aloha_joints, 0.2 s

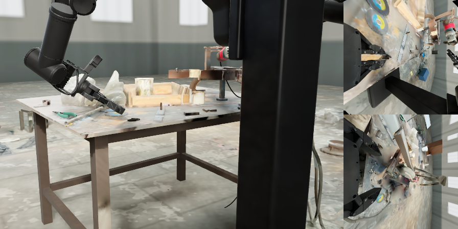R joints 61 -8 -46 -161 -29 42 30, 274 -320 243, 79 24 -56, 30 -95 1, 108. L joints 129 113 66 -54 47 -61 -55, 253 337 46, -9 -82 -57, -99 11 0, 19. Camera -980 663 277, 90 -39 -19, -40 -92 0
[2.243, 1.981, 1.148, -0.943, 0.823, -1.066, -0.966, 0.17, 1.064, -0.139, -0.801, -2.815, -0.510, 0.729, 0.521, 1.00]

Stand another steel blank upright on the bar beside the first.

[2.265, 1.994, 1.148, -0.907, 0.840, -1.092, -0.976, 0.17, 1.064, -0.139, -0.801, -2.815, -0.510, 0.729, 0.521, 1.00]
